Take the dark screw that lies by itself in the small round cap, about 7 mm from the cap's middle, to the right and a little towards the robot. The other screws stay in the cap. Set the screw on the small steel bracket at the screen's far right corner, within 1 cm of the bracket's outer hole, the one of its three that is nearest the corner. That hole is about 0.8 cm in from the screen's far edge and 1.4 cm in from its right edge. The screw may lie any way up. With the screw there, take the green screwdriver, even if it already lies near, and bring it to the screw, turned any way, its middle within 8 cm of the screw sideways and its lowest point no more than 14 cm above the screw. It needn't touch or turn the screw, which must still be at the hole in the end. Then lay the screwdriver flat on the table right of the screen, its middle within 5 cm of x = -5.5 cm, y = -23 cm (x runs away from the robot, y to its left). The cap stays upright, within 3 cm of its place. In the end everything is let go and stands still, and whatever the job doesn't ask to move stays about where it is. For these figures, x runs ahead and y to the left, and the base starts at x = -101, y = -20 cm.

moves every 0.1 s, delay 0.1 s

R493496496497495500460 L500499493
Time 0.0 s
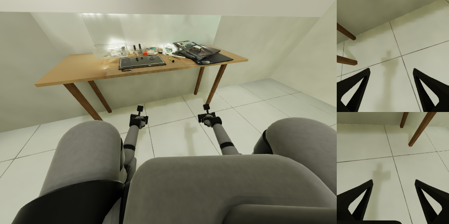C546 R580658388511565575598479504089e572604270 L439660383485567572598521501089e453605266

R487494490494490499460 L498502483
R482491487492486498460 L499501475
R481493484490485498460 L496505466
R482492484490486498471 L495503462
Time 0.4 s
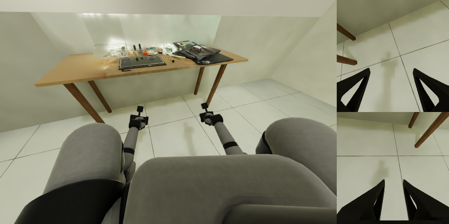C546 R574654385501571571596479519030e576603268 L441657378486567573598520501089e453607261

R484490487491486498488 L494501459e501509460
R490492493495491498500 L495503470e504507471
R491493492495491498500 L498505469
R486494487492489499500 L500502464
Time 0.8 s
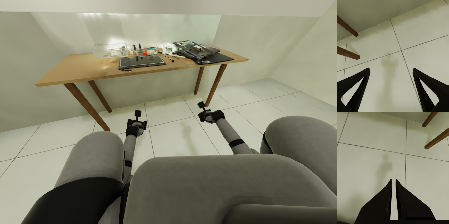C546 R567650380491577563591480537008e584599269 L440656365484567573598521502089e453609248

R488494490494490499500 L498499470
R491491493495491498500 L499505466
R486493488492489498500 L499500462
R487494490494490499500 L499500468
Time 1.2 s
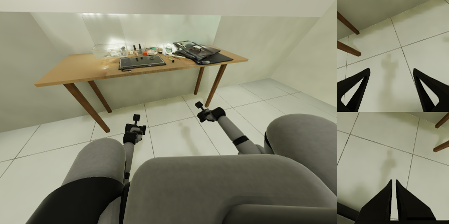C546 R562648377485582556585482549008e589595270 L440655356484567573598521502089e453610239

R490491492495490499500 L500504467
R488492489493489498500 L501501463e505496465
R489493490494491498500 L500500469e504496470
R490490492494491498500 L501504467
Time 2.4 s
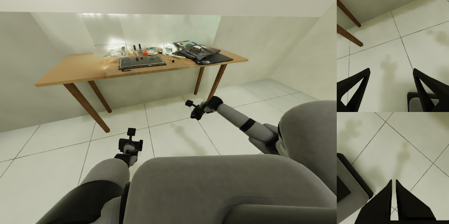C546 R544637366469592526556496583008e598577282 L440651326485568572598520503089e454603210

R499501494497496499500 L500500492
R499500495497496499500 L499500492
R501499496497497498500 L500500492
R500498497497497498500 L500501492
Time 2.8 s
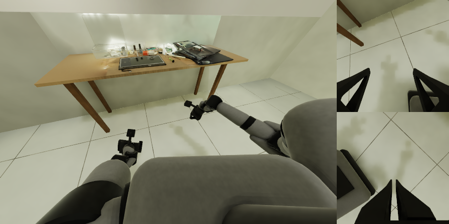C546 R541637364468593519551500586008e598574284 L440651324484568572598520502089e444599209

R503500499 L500501495
R504502500 L500501497
R504503499 L500500498
R504503499
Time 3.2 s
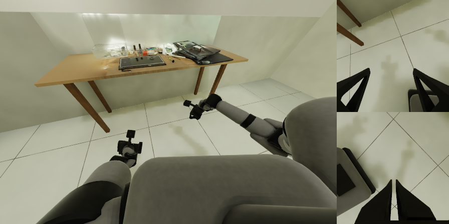C546 R541636363468593517549501587008e598573285 L440651323484568572598521502089e440597209

R504503499
R503503499 L500501498
R502502499
R501501500
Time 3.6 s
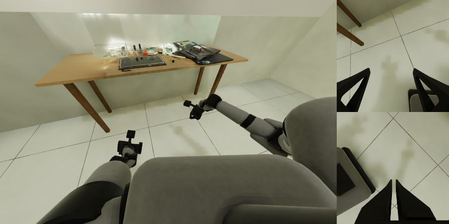C546 R541636363469593517549500587008e598573285 L440651322484568572598521501089e440596209

hold
R501494500e500493499 L500493500e500493500
R500487500e500486499 L500486500e500486500
R500481500e500481499 L500481500e500481500
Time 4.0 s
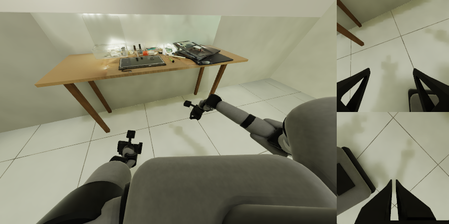C546 R541636363469594517549500587008e598572285 L440651322484568572598521501089e440596209

R500479499e501479499 L500479500e500479500
R500478500e501479499 L500479500e500478500
R499478500e500479500 L500478500e500478500
R499478500e500479500 L499478500e500478500
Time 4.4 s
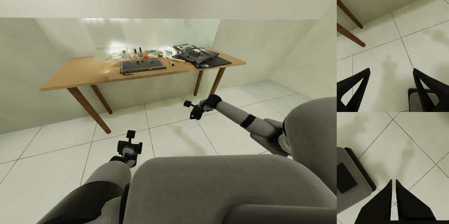C546 R542637363470594517549500587008e598573285 L440651322484568572598521501089e440596209

R499478500e501478499 L499479500e500478500
R499478500e500479499 L500479500e500478500
R499478500e500479499 L501480499e500479500
R500478500e501479500 L501480500e500479500
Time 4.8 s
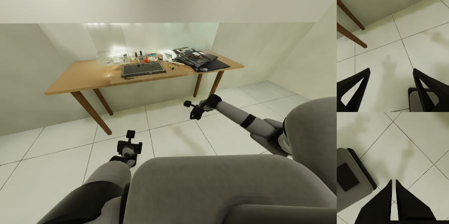C546 R542637363470594517549500587008e598573285 L440651322484568572598521502089e440596209

R500478500e501478499 L501480500e500479500
R499478500e500479499 L501479499e500478500
R499478500e500479499 L500479500e500478500
R499478500e500478500 L501479500e500478500
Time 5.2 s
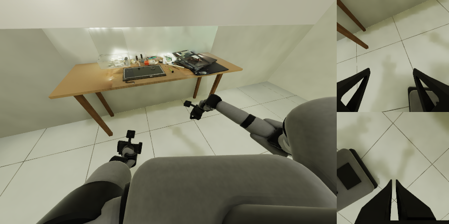C546 R542637363470594517549500587008e598573285 L440651322484568572598521502089e440596209

R500477500e501478500 L501479500e500479500
R500478500e501479499 L500480499e500479500
R499478500e500479500 L501480499e500479500
R499478500e500479499 L501479500e500478500
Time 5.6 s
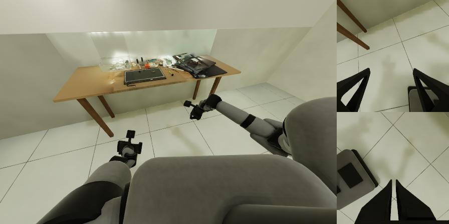C546 R542637363470594517549500587008e598573285 L440651322484568572598521502089e440596209

R499478500e500478499 L501479500e500478500
R499478500e500478500 L500479500e500478500
R499478500e500479500 L500479500e500479500
R499478500e500479499 L501480500e500479500
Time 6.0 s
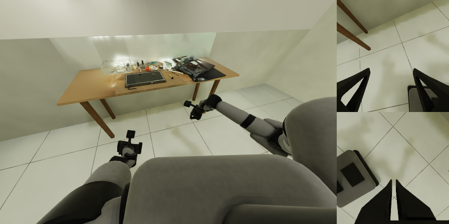C546 R542637363470594517549500587008e598573285 L440651322484568572598521502089e440596209

R499478500e500479499 L501479500e500479500
R499478500e500478500 L500479500e500478500
R499478500e500478500 L501479499e500478500
R499478500e500479500 L501480499e500479500
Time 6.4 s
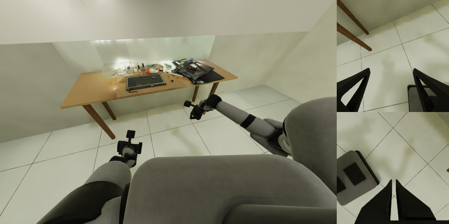C546 R542637363470594517549500587008e598573285 L440651322484568572598521502089e440596209

R499478500e500479499 L501479500e500479500
R499478500e500479499 L501479500e500479500
R499478500e500479499 L501479500e500478500
R499478500e500479499 L501479500e500479500
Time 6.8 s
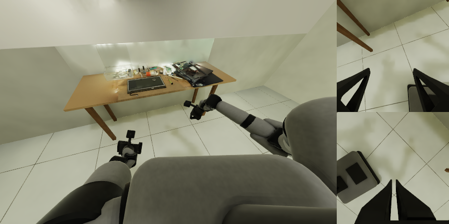C546 R542637363470594517549500587008e598573285 L440651322484568572598521502089e440596209

R499477500e500478500 L500479500e500479500
R499477500e500478500 L500479500e500479500
R499478500e500479500 L501479500e500478500
R500478500e500479499 L501479500e500478500
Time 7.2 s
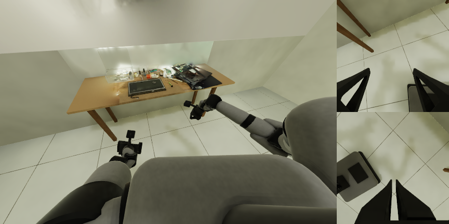C546 R542637363470594517549500587008e598573285 L440651322484568572598521502089e440596209

R499478500e500478500 L501479500e500478500
R499477501e500478500 L500479500e500479500
R499478500e500479500 L500479500e500479500
R499478500e500479499 L501480499e500479500
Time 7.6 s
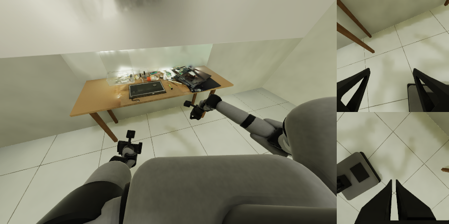C546 R542637363470594517549500587008e598573285 L440651322484568572598521502089e440596209

R499478500e500479500 L501479500e500478500
R500478500e500479500 L500479500e500478500
R499478500e500479500 L500479500e500478500
R499478500e500479500 L501480499e500479500
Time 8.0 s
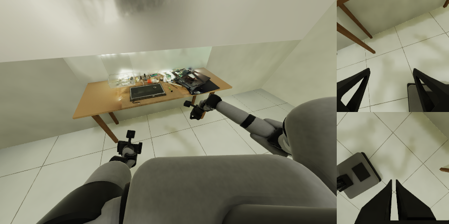C546 R542637363470594517549500587008e598573285 L440651322484568572598521502089e440596209

R499477501e500478500 L500479499e500479500
R499478500e500479500 L500479500e500479500
R499478500e500479499 L501479500e500478500
R499478500e500479499 L500479500e500478500
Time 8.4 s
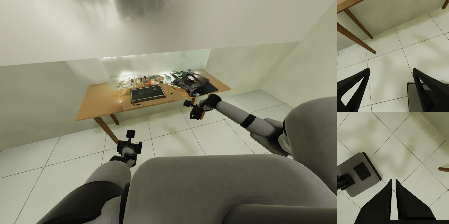C546 R542637363470594517549500587008e598573285 L440651322484568572598521502089e440596209

R499478500e500478500 L500479500e500478500
R500477501e501478500 L500480500e500479500
R499478500e500479500 L500480499e500479500
R499478500e500479499 L501480499e500479500
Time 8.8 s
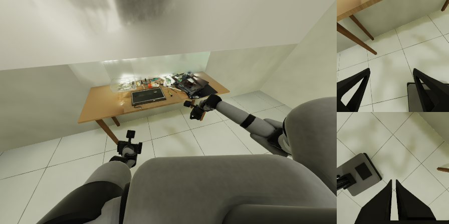C546 R542637363470594517549500587008e598573285 L440651322484568572598521502089e440596209

R499478500e500479499 L501479500e500478500
R499478500e500478500 L501479500e500478500
R499478500e500478500 L500479500e500478500
R499478500e500479500 L500479500e500479500
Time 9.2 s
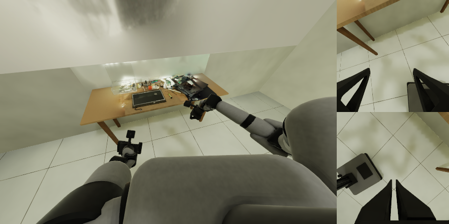C546 R542637363470594517549500587008e598573285 L440651322484568572598521502089e440596209

R499478500e500479499 L500479499e500479500
R499478500e500479500 L500480499e500479500
R499484500e500485499 L501485500e500484500
R499491500e500492499 L501492500e500491500
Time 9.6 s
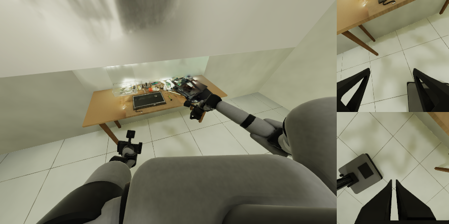C546 R542636363470594517549500587008e598573285 L440651322484568572598521502089e439596209

R499496500e500497499 L500497500e502497499
Re500498499 Le504499499
Re500498499 Le504500499
Re500499499 L500498501e504500499
hold
Le505500499
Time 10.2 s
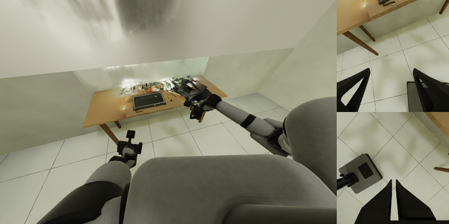C546 R542636364470594517549500587008e598572285 L440651322484568572598521501089e438595209

Le505500499
Le505500499
B504502500
B508505501
B512507501
B515509501
B516510501
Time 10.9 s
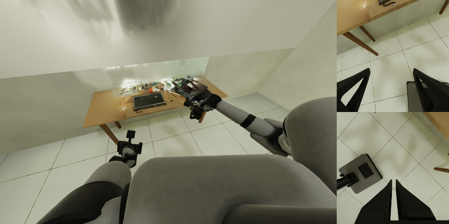C546 R542636364470594517549500587008e598572285 L440651322484568572598521501089e438595209

B517510502
B517511502
B517511501
B516511501
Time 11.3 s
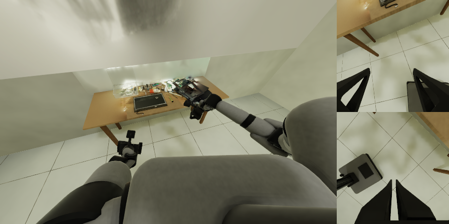C546 R542636364470594517549500587008e598572285 L440651322484568572598521501089e438595209

B516510502
B516510501
B516510501
B517510502
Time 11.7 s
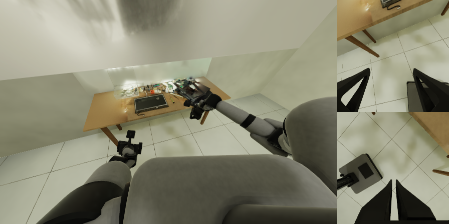C546 R542636364470594517549500587008e598572285 L440651322484568572598521501089e438595209

B517510502
B517510502
B516510502
B516510502
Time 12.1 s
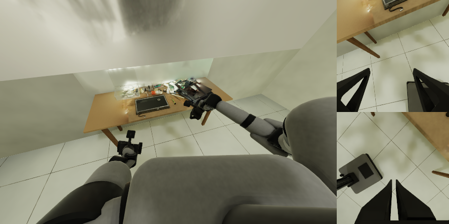C546 R542636364470594517549500587008e598572285 L440651322484568572598521501089e438595209

B516510501
B516510501
B517510502
B517510502
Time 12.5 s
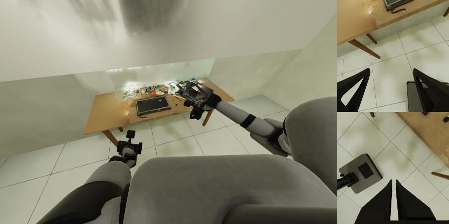C546 R542636364470594517549500587008e598572285 L440651322484568572598521501089e438595209

B517510502
B516510502
B516510501
B516510501
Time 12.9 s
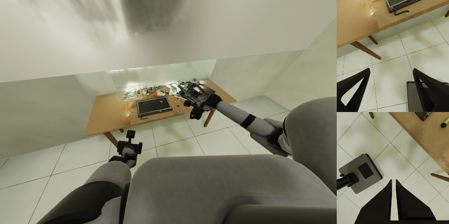C546 R542636364470594517549500587008e598572285 L440651322484568572598521501089e438595209

B516510502
B517511502
B517511502
B517511502
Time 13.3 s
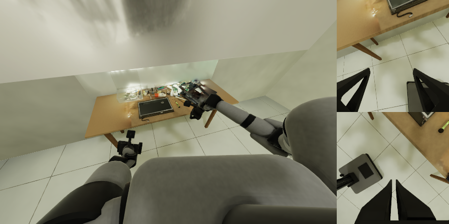C546 R542636364470594517549500587008e598572285 L440651322484568572598521501089e438595209

B517510502
B516510502
B516510501
B516510501
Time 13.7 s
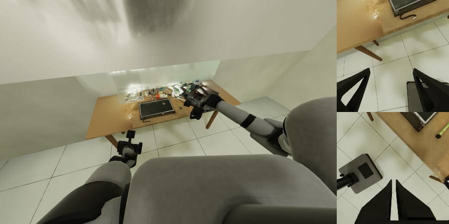C546 R542636364470594517549500587008e598572285 L440651322484568572598521501089e438595209

B516510502
B516510502
B517510502
B517510502
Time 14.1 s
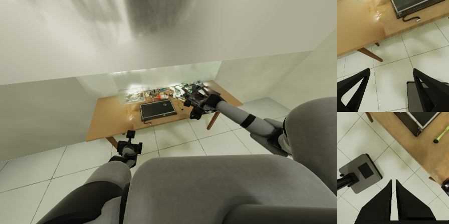C546 R542636364470594517549500587008e598572285 L440651322484568572598521501089e438595209

B517510502
B517510501
B516510501
B516510502
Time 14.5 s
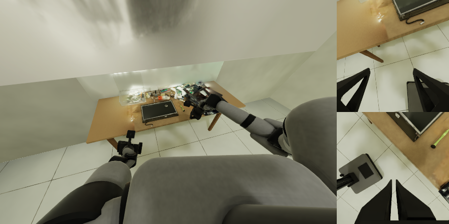C546 R542636364470594517549500587008e598572285 L440651322484568572598521501089e438595209

B516510502
B516510502
B516510501
B516510501
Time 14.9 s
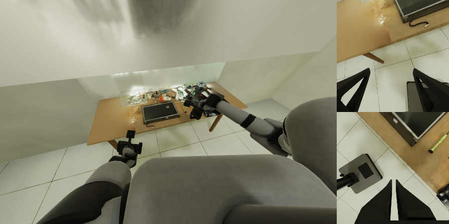C546 R542636364470594517549500587008e598572285 L440651322484568572598521501089e438595209

B517510502
B517510502
B517511502
B516511502
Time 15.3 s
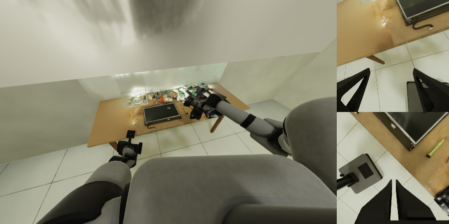C546 R542636364470594517549500587008e598572285 L440651322484568572598521501089e438595209

B516510502
B516510502
B516510501
B517510501
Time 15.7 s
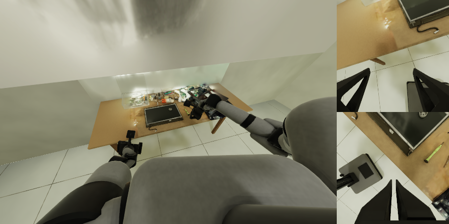C546 R542636364470594517549500587008e598572285 L440651322484568572598521501089e438595209

B517510502
B517510502
B516510502
B516510502
